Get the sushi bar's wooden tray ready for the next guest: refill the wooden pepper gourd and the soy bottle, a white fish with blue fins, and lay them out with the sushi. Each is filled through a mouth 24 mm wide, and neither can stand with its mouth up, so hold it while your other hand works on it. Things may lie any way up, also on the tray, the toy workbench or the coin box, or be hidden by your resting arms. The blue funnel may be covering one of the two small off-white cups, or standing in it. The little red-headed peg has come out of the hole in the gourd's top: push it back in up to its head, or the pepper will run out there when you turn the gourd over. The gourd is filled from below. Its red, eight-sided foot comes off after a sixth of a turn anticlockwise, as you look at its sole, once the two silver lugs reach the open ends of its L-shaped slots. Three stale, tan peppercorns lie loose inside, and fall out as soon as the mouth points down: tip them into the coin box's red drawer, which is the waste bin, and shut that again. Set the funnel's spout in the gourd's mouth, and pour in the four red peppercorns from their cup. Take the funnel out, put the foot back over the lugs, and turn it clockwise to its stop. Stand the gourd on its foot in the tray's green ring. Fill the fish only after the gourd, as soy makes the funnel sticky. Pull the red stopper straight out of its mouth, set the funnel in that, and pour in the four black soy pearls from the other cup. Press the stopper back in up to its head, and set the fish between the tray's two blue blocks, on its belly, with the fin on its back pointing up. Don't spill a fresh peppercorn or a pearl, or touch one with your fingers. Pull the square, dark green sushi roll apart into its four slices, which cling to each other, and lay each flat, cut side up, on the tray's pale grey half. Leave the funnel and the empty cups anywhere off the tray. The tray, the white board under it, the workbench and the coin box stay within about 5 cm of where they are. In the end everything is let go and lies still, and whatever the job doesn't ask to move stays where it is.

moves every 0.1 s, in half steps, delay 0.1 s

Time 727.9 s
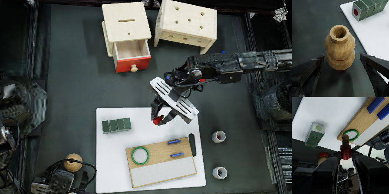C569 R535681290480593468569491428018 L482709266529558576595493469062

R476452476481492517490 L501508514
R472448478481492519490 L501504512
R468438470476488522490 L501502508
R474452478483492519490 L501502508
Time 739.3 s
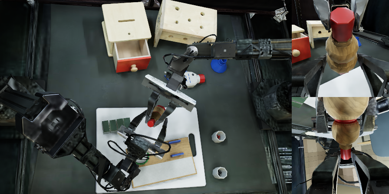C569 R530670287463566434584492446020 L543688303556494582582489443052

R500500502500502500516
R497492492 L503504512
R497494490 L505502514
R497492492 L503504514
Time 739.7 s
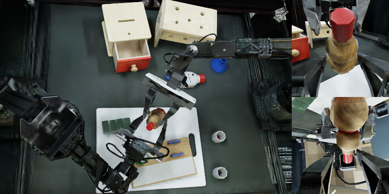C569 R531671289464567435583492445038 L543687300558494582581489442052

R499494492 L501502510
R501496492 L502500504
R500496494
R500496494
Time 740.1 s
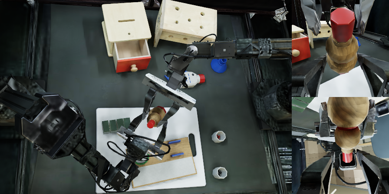C569 R530671288463566435583492445038 L543688302557494582581489443052

hold
hold
hold
hold
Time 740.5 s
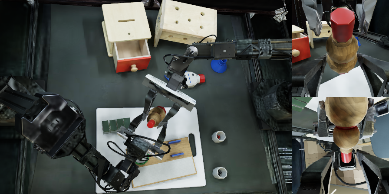C569 R530671288463566435583492445038 L543688302557494582581489443052

R498496502
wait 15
R509486515
R516472531
R521464544
R522466552
R521470542506498500500 L504498504492498501490
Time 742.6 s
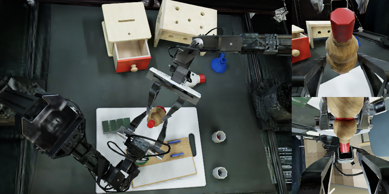C569 R533665292463566435584493446038 L543688302557494582581489443052

R520470534514494503500 L505496508484496501490
R522458534525490508500 L511492517472494500490
R525446540533488511500 L514488521462492499490
R516462529523492508500 L511492517472494500490
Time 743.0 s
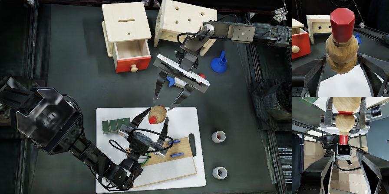C569 R537659298463571440586502449038 L544687304555504584583483447052

R518460533523492508524 L511492515472494500490
R523458538529490508524 L513494515466494499490
R518464533523492508514 L513492511472496498490
R520460534525492510500 L513490517472496496490
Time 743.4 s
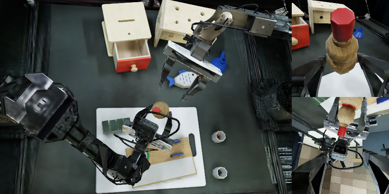C569 R541650303462578450589515456061 L546686307551520584585474454052

R523456540531488510500 L515490515466496495490
R518466531523492508500 L513492513474496496490
R520464534525492508500 L515490517470496496490
R527458540531488510500 L517490515464496495490
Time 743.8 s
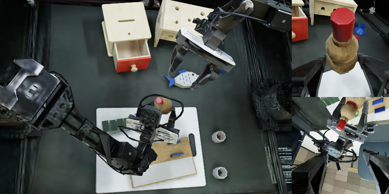C569 R545643308460582460590526465062 L548685310549533581586464462052

R520468532523492508500 L513490513474498496490
R524466532525492508500 L515488515472498494490
R529464536531488510500 L517488513467498491490
R537456541539486513500 L523486518459498489490
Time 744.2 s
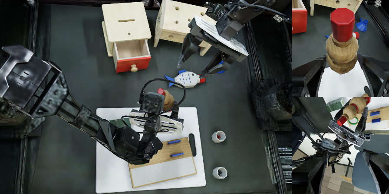C569 R550636312457585470590537475062 L549684312549546574585456472052

R539458543541486513500 L524484524457496487490
R541466541541486513500 L524482524457496485490
R541474535539484513500 L526482522457498485490
R544488531539484511500 L526482522459498483490
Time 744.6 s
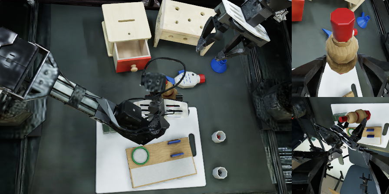C569 R558627320450585487586550493062 L552682317550560562582444488052

R546502530539484509500 L528480522459498481490
R544514527539486509500 L528478522459498479490
R544524529541486509500 L528476522460498477490
R542534531541486509500 L530478524462496475490
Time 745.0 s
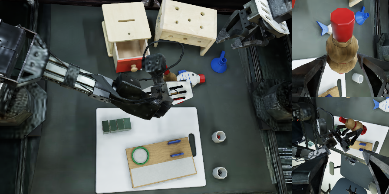C569 R568624325442581503581557514062 L556679321556568547576435505052

R542542531541484509500 L528480526464496475490
R538550529539484509500 L528480526464498475490
R538554529539484509500 L526482526464498473490
R536560529542484507500 L526482528466496471490
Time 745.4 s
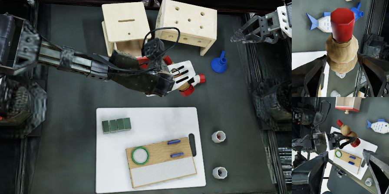C569 R577627331433573516573559535062 L560675327565568533565427523052

R536568529542484507500 L528482526466494469490
R534572529542484507500 L528478528468494470490
R532574530542484507500 L528478528468494468490
R532576532542486507500 L530478530471492466490
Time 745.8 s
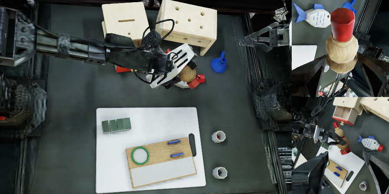C569 R586635336425561526563555555062 L564671332575562523550424541052

R532578532542486507500 L529478534471490464490
R518576531536488505500 L529478534473490464490
R504576532528492500500 L529478536473488464490
R486564525516496497500 L529484536475486464490
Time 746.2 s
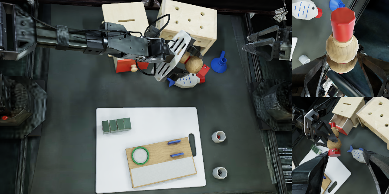C569 R592644341418547532553545571062 L568665338586548518531423556052

R476554520507498492500 L531488538475484464490
R479542512503498490500 L531494540477484462490
R485538509501500490500 L529496538481488464490
R490534505501500490500 L520502528492494477490
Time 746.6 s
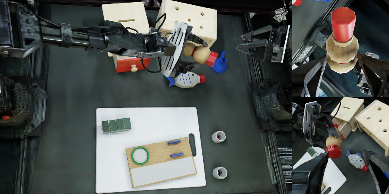C569 R590647343416544533551543574062 L572659345593530522507428569052

R490532503501500490500 L516504521493494481490
R490534503501500490500 L517506519491492483490
R490534503499500490500 L516506521491490483490
R492524501499498492500 L515506519493492485490
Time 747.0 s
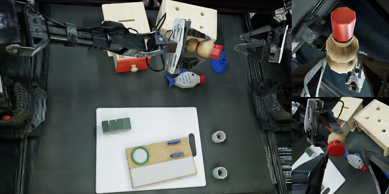C569 R589649344417545533553541574062 L574657349595520525495431572052

R496512502 L513504519495492488490
R498506502 L513506517495492488490
L513504519495492488490
L513502519495492488490
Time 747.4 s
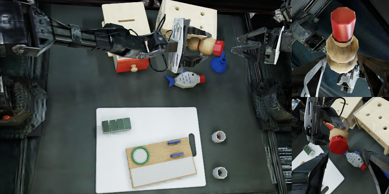C569 R589651344418547532553541575062 L575656352595514528487434574052

L511502515497494490490
L509504509498496494490
L510506507
L510504507
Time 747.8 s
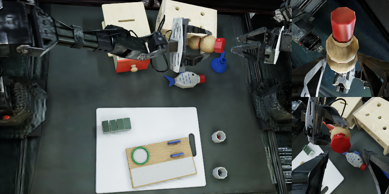C569 R589652344418548532553540575062 L575656353595510531483436575052

L508506505
L508504505
L506504502
L504500502
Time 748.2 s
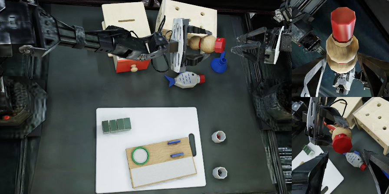C569 R589652344418548532553540575062 L576657354595510531482437575052

hold
hold
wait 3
R498502498508498499500
R496504498514494495500
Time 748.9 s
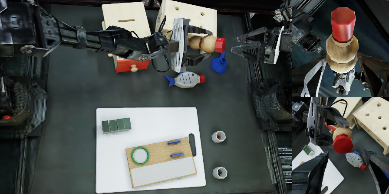C569 R589651345418547533553540575062 L576657354595509531482437575052

R493512491525486490500
R491516491531482486500
R483520493529484488500
R476522498527486490500
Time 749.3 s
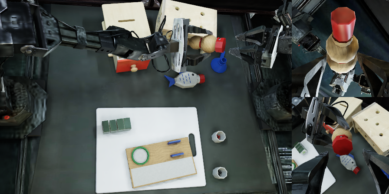C569 R587652345419547535550525583062 L576657354595509531481437575052

R476522502517492493500
R478520504506496496500
R482516505
R486514505
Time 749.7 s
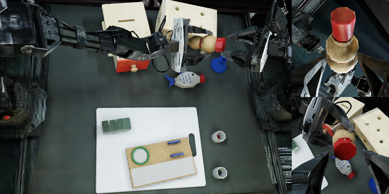C569 R583656346419547535546515587062 L576657354595509531481437575052

R490510505
R496508504
R500504502
hold
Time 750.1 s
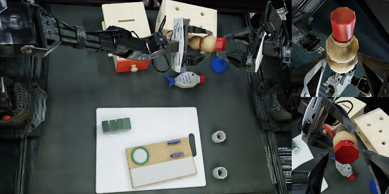C569 R581657346419547535546515588062 L576657354595509531481437575052

hold
R502504500
hold
R502502500500500500469
R502500500500500500469
R500500500500500500480
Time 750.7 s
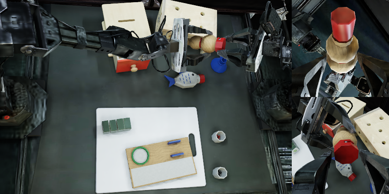C569 R581657346419547535546515587046 L576657354595509531481437575052

R500500500500500500489
R500500500500500500489
R500500500500500500489
R500500500523486490490
R500500500546470479490
R500500498558460472490
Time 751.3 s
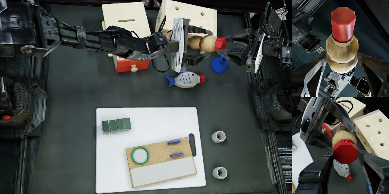C569 R581657347419547534542506591042 L576657354595509531481437575052

R500502500560460470490
R500500500560460472490
R500500500560460472490
R500502500562460471490
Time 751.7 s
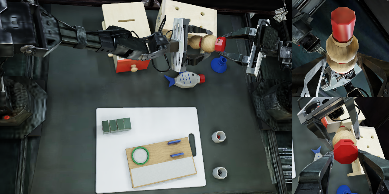C569 R581656348418549531515465592042 L576657354595509531482436575052

R500500498562460473490
R500500498537476483490
R500502496515490493490
L500502496
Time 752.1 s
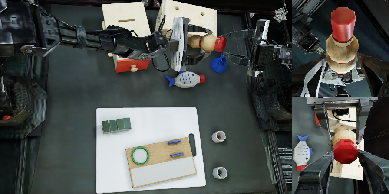C569 R581655349419550531491437577042 L576657355594509532481436575052

R500502496 L500502496
R504500494
R509498493500498502490
R511498491
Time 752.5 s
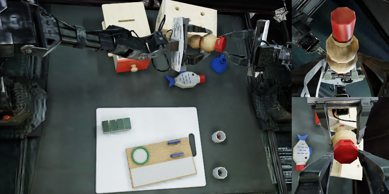C569 R581655349419550531490436576042 L576657355594509532481436575052

R511496491
R507498492
R504502494
R502502496
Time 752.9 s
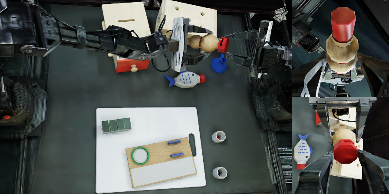C569 R583654348419549531490436576042 L576657354594509532481436575052

hold
hold
hold
hold
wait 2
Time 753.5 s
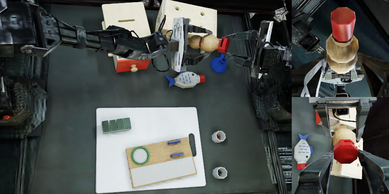C569 R583654348419549531490436576042 L576657354594509531481436575052

R511494493
R521488490
R527480486
R529480486
R523502486499500492490 L479506506500498502490
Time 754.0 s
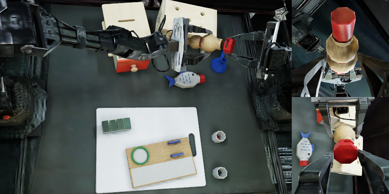C569 R587652346419550531490437577042 L576657354594509532481436575052

R513526487493500485490 L461510515502494502490
R509544485490500479490 L438506523502490502490
R509554485488500473490 L424506528504486504490
R509556483488498473490 L419504532504486504490
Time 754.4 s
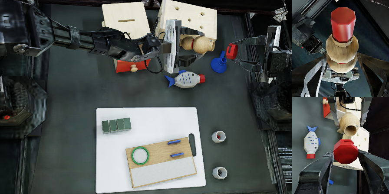C569 R590656344424558529485441580042 L569660355593512534481436574052

R509556485488498473490 L418508526504484504490
R509558485486500473490 L416510522504484506490
R511556485486502473490 L418510520502484506490
R511558487486502473490 L416512520502484506490
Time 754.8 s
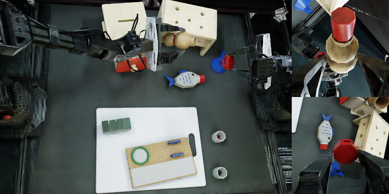C569 R592667341435573523475451584042 L555661358590514542477434571052

R511556487486502473490 L414516522502484506490
R511554489488502475490 L416520520502484506490
R511554491488502475490 L418522522503482508490
R513558489486502473490 L418528522503482508490
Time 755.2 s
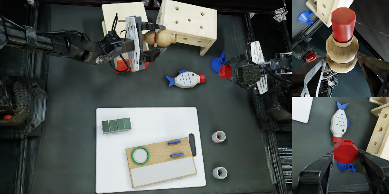C569 R594677338448584516468463587042 L541663360586516549473432568052

R513556489486502473490 L418530522501482508490
R513558489488502473490 L422534526501480510490
R511558489488502473490 L423542530501478510490
R511554489486502475490 L428546529501480512490
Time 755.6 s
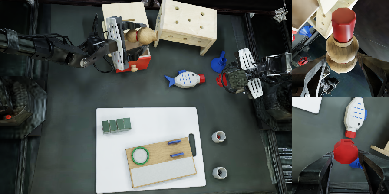C569 R596688335463593509464476590042 L527667363579519558469430564052

R513562487484502471490 L438544529503482510490
R513568483482502467490 L448544530503484510490
R505548488488502477490 L466534522501490508490
R503542492489502481490 L481528515499494508490
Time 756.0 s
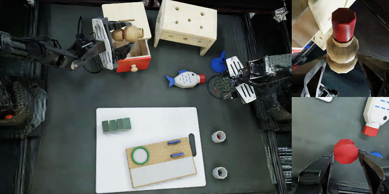C569 R600699332482598501461492592042 L517672367573520566465428560052

R501540492491500485490 L491524509499496508490
R500540494491500485490 L496520506500498506490
R496528496493502491490 L496522504500500506490
R492524501 L498522502500500506490
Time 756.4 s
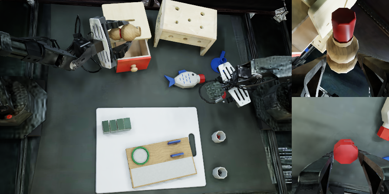C569 R602707330494600495461502592042 L516672368571520567465428559052

R490520503 L498522502498500506490
R492518503 L496514504
R496516504500500500490 L498510502
R500518502 L500506502
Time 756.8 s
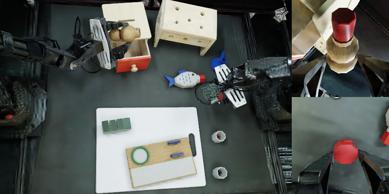C569 R600711330494600494462503592042 L515674369571522567466427559052

R502514502
R504514502
R504516504
R502512504
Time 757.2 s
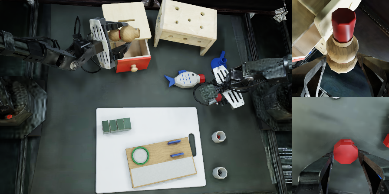C569 R600713330495600494462503592042 L515675369571522567466427560052

R500506504
R502506504
R502504502
R502504502
R502504502
R502504502
R502504504
R504504502
R504504504
R502504502
R502504502
R502504502
R504504504
R504504504500500500518 L500500498524510524490
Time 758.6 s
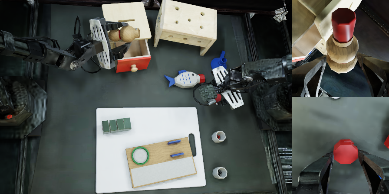C569 R600714330494600494462503592042 L515675369571522567466427560052

R504504502500498498518 L498500500549518546490
R502502502500498500513 L500496500562524557490
L502494500564526559490
L502488500564526559490
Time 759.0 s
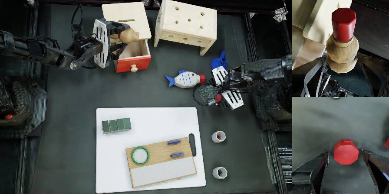C569 R600715330495600494461503592058 L516677367572525564498407538052

L504484502564526557490
R500478500 L506480502564526555490
R498456500 L508480501566528555490
R496438502 L510480499566528555490
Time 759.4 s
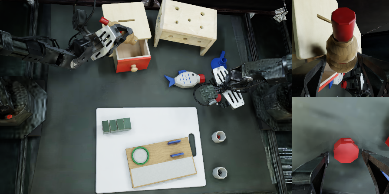C569 R601713330496600494461504592058 L517678366573529562539408496052

R490430503 L510480499566528555490
R495450508500508502500 L510478497542518533490
R501472512500518502500 L510478497517508511490
R509486519498532500500 L512480497504504498490
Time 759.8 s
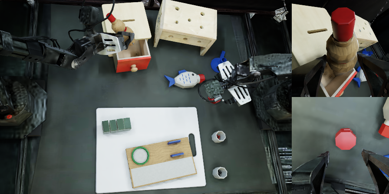C569 R602705330497600494463504593058 L517680365573532560561430463052

R512488523498540500500 L510480499504502496490
R520490526498544498482 L510480499504502496490
R524492524498544498482 L508480499
R526494524498544498489 L506484498
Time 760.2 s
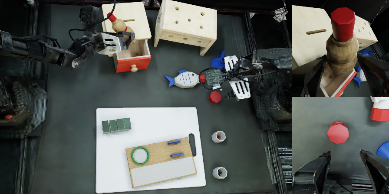C569 R606704334497600494486506599047 L518679365573532560561431462052

R524492526498544500500 L506490498
R526492526498544500500 L504496498
R524492528498546500500 L502496500
R524492528498546500500
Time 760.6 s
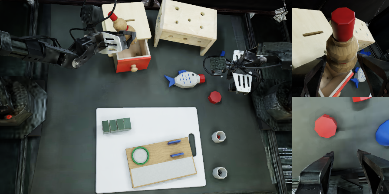C569 R611703338496600494514507599041 L518677364574530560560431461052

R524492528498546500500
R524490530500544500500
R522490532500544502500
R522490534500544502500
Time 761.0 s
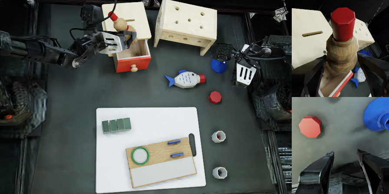C569 R616702342495600494540507591041 L519677364574530560560431461052

R522490534500546502500
R519490536500546502500
R517488537500544502500
R517488539498544502500
